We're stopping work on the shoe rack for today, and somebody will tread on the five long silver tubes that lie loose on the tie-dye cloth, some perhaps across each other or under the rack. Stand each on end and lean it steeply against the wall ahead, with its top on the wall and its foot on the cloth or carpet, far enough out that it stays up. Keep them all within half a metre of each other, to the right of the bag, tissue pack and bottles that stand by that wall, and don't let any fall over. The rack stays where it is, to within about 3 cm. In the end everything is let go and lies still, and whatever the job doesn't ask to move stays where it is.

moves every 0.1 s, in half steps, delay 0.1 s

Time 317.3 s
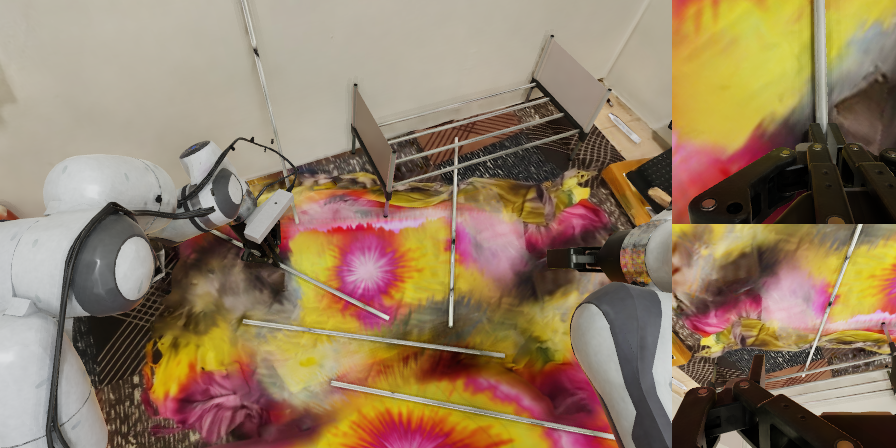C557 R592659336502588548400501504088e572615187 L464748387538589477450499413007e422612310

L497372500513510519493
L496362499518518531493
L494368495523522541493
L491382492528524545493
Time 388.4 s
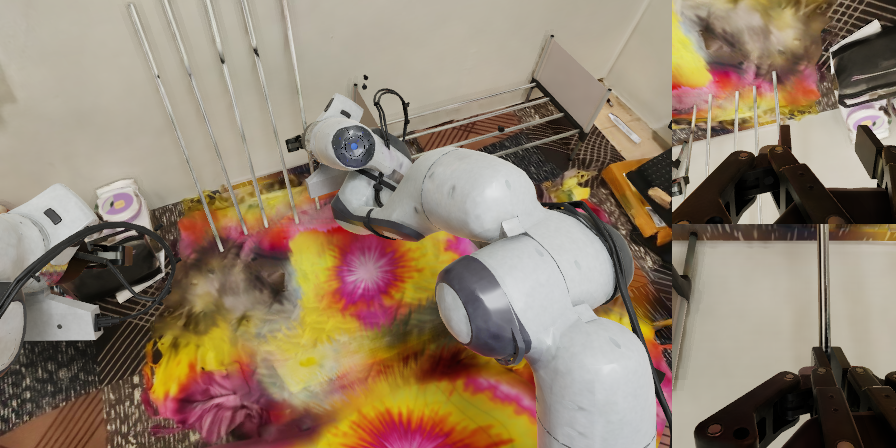C557 R483699440474566570406500465008e553618308 L413658341504588547400503503050e400619191

R503498497500500500540
R501498496500502500528
R507484480500502500515
R513468463
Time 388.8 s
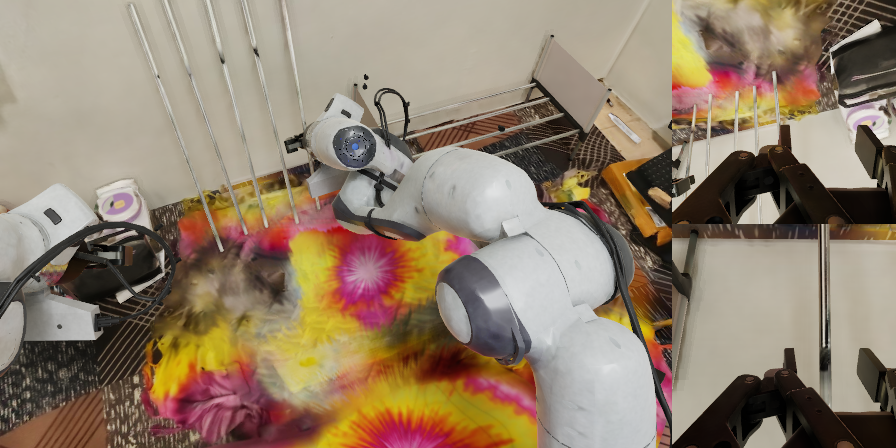C557 R484698440474566571406500465049e553617307 L413658341504588547400503503050e400619191

R522446437
R532428409
R540418387
R548414375496504499500
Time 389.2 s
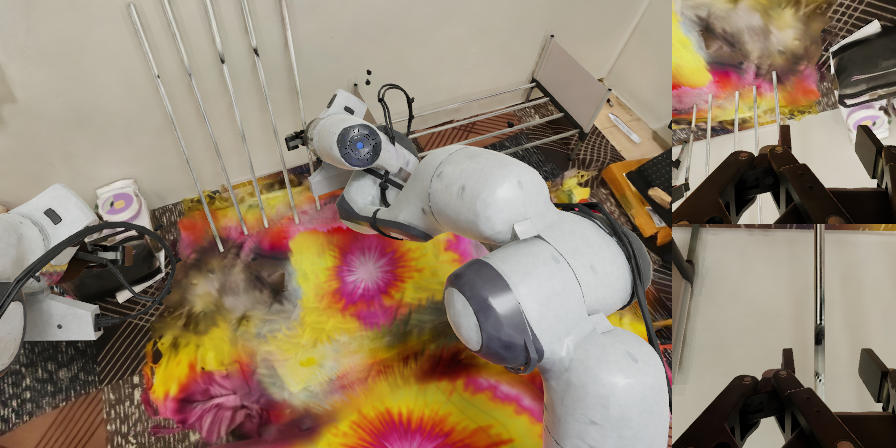C557 R485691436473564572407500464051e555612303 L413658341504588547400503503050e400619191

R550416370494504498500
R550420370493504499500
R540450397493504499500
R532480428491504498500
